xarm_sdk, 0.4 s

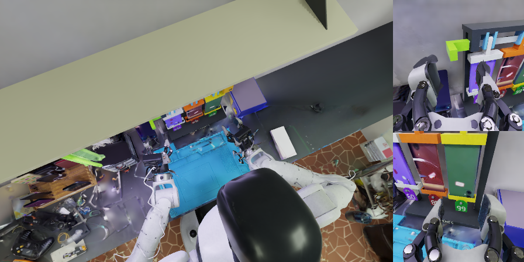R 421 -177 214, 98 19 0, 19 -98 1, 60. L 463 140 320, 96 -26 14, -26 -96 0, 56. Camera 190 89 1228, 24 -11 -96, -41 -91 0
right.set_servo_cartesian([420.6, -176.6, 214.0, 88.9, -89.6, 102.1])
right.set_gripper_position(426)
left.set_servo_cartesian([462.7, 139.8, 320.2, -1.9, -82.1, 166.6])
left.set_gripper_position(394)

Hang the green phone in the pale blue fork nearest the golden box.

right.set_servo_cartesian([420.7, -176.7, 214.1, 86.2, -89.6, 104.8])
right.set_gripper_position(427)
left.set_servo_cartesian([444.1, 143.7, 320.7, -0.9, -84.2, 164.6])
left.set_gripper_position(426)
